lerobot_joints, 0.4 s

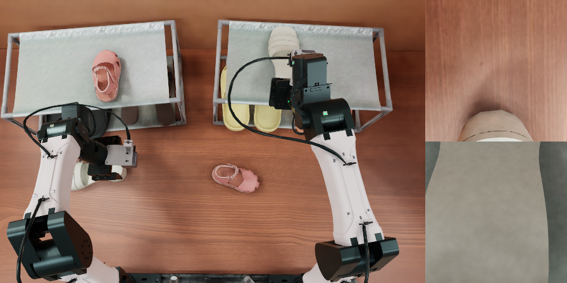R joints 11 110 113 -55 8 9, 497 -185 265, 62 -3 -78, -4 -100 1, 72. L joints 11 110 86 -73 17 103, 334 272 101, -5 -32 -95, -100 1 5, 73. Camera 152 6 969, 28 0 -96, 1 -100 0
{"right_j1.pos": 10.6, "right_j2.pos": 110.4, "right_j3.pos": 113.5, "right_j4.pos": -55.4, "right_j5.pos": 8.4, "right_j6.pos": 9.3, "right_grip.pos": 77, "left_j1.pos": 11.4, "left_j2.pos": 110.1, "left_j3.pos": 85.7, "left_j4.pos": -72.6, "left_j5.pos": 16.9, "left_j6.pos": 103.2, "left_grip.pos": 79}

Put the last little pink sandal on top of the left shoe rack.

{"right_j1.pos": 11.1, "right_j2.pos": 109.0, "right_j3.pos": 115.5, "right_j4.pos": -56.4, "right_j5.pos": 8.9, "right_j6.pos": 10.0, "right_grip.pos": 78, "left_j1.pos": 4.4, "left_j2.pos": 111.9, "left_j3.pos": 88.5, "left_j4.pos": -74.6, "left_j5.pos": 22.1, "left_j6.pos": 100.6, "left_grip.pos": 98}
